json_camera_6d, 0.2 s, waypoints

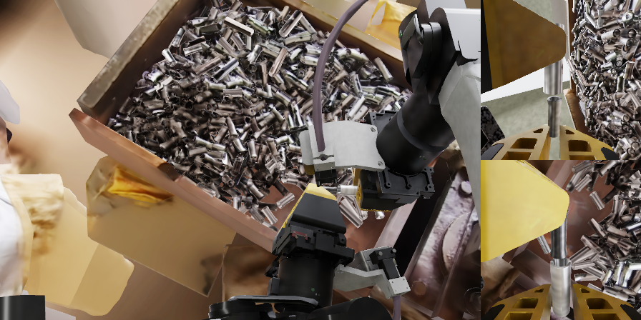R 143 34 600, -24 50 83, -6 -86 50, 14. L 83 41 587, 16 -83 54, -23 50 84, 5. Camera 702, 0 -37 -93
{"right": {"position": [0.143, 0.034, 0.600], "rotation": [-0.970, -0.071, -0.233, -0.056, -0.865, 0.499], "gripper": 0.014}, "left": {"position": [0.083, 0.041, 0.587], "rotation": [0.960, 0.256, 0.111, -0.229, 0.497, 0.837], "gripper": 0.005}}

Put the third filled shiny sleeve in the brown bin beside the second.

{"right": {"position": [0.137, 0.034, 0.600], "rotation": [-0.966, -0.026, -0.259, -0.108, -0.864, 0.492], "gripper": 0.000}, "left": {"position": [0.083, 0.041, 0.586], "rotation": [0.949, 0.278, 0.151, -0.274, 0.483, 0.832], "gripper": 0.000}}
